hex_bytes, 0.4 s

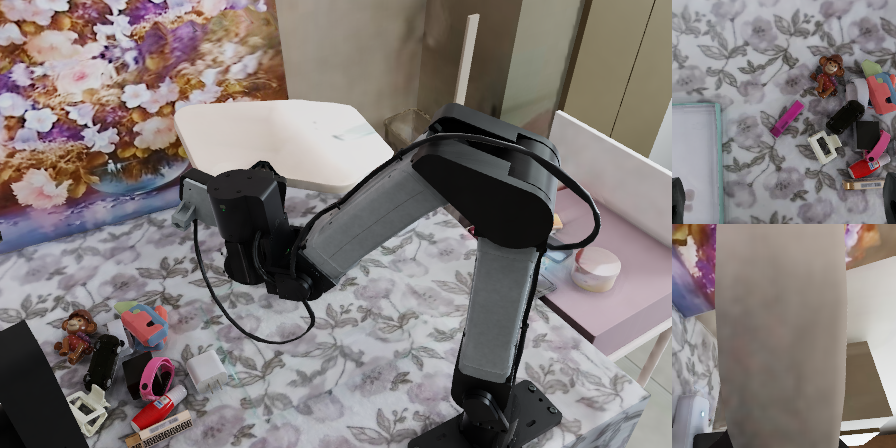R -102 487 696, -2 4 100, 17 -99 4, 20. L -389 396 431, -23 88 41, 88 1 48, 98. Camera 706, 0 64 77, 100 0 0

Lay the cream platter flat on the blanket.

8166027F791597D6ABFFF800800800800800800000
